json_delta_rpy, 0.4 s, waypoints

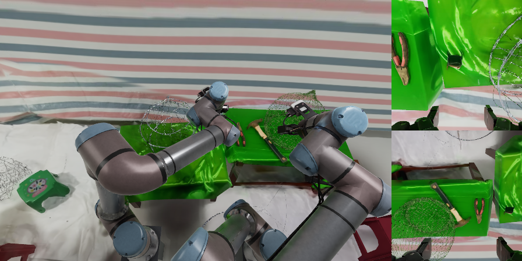R 374 -333 415, 49 0 -87, 1 100 0, 88. L 615 -37 222, 40 1 -91, -4 100 0, 65. Camera -88 26 1076, 56 2 -83, 5 -100 1

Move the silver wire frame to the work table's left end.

{"left": {"position": {"x": -28.7, "y": 121.0, "z": 116.3}, "rotation": {"roll": 0.3, "pitch": -9.8, "yaw": -1.1}, "grip": 0.67}}
